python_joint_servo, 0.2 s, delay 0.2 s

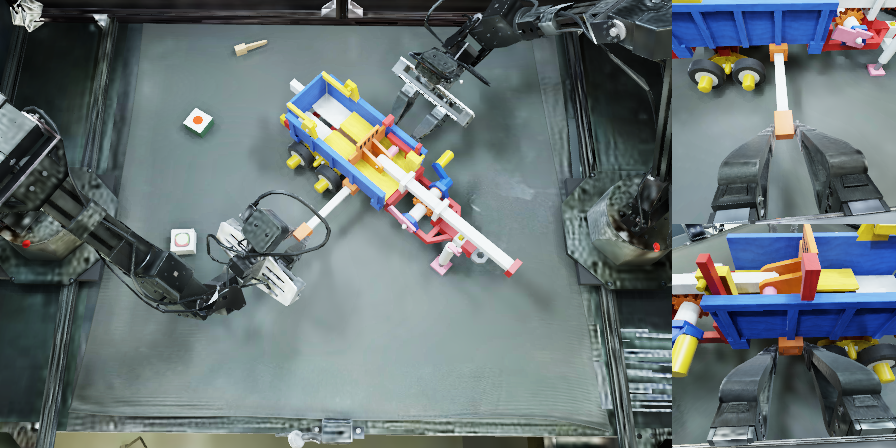R joints -50 25 25 69 75 -140, 140 -94 70, -67 61 -42, 67 74 1, 24. L joints -31 16 35 78 59 -136, -33 65 66, 63 -59 -51, -68 -74 2, 18. Camera -362 5 993, 35 0 -93, 1 -100 0
right.servo_j([-0.877, 0.441, 0.437, 1.200, 1.313, -2.443])
right.gripper.move(0.024)
left.servo_j([-0.541, 0.273, 0.604, 1.362, 1.035, -2.376])
left.gripper.move(0.018)

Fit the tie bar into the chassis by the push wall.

right.gripper.move(0.000)
left.servo_j([-0.501, 0.281, 0.591, 1.385, 1.014, -2.364])
left.gripper.move(0.000)
